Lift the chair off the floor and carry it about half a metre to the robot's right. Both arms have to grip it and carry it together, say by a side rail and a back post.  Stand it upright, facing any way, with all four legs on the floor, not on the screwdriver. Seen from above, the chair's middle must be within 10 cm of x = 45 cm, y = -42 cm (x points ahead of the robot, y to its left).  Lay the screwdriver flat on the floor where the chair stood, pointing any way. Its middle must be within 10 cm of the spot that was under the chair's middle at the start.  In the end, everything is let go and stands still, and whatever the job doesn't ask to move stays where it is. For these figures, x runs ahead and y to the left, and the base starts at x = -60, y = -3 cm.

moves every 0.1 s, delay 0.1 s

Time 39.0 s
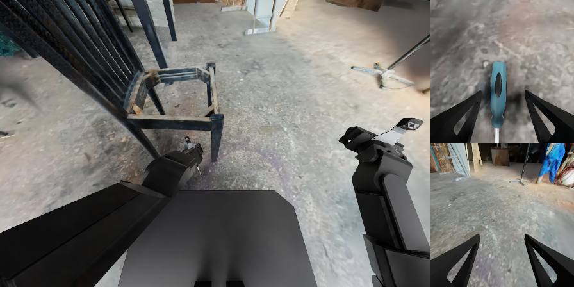C560 R637593312554534577582500443079e612592201 L463695347474577558590498544078e458597277

L495501500
L496503496e501502498
L501496507
L502501500
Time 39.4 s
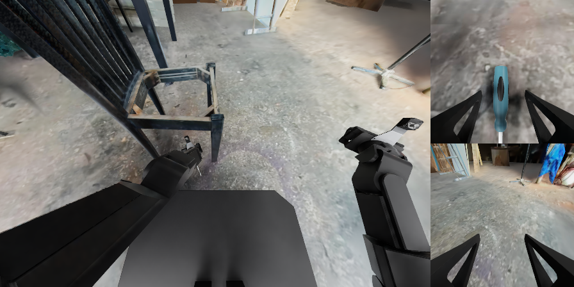C560 R637593312554534577582500443079e612592201 L462694348473576558590499543079e457597277

L502504497
L502504497
L500503497e503502498
L501499502e502503497
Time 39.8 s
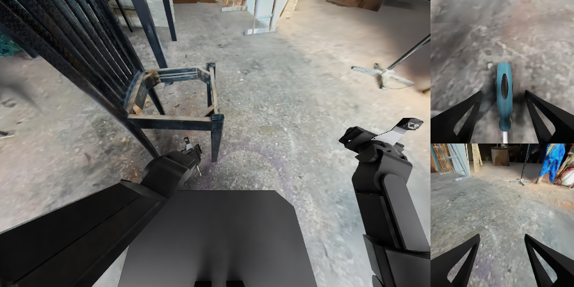C560 R637593312554534577582500443079e612592201 L461695346472576558591502542079e457597277

L503499503501497497500
L503498505501504503500
L500502499
L500502499e501504496
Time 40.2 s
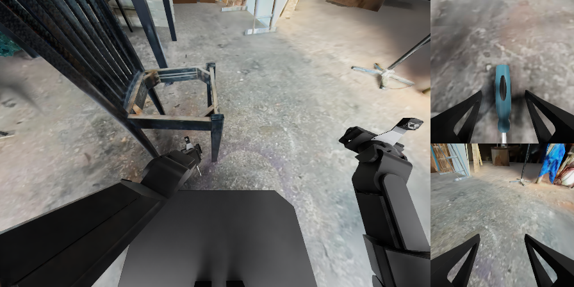C560 R637593312554534577582500443079e612592201 L461695346472576558591501542079e457597277

L503499503e501505494
L505504496499490492500
L505502499
L503502499500500498460
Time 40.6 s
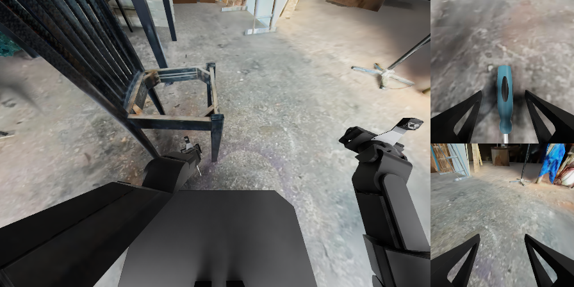C560 R637593312554534577582500443079e612592201 L460695347471576558590501543079e457597276

L501501501500501500460e500505495
L499499503502499500460e500503498
L499510489496497498460
L502503497499500499472
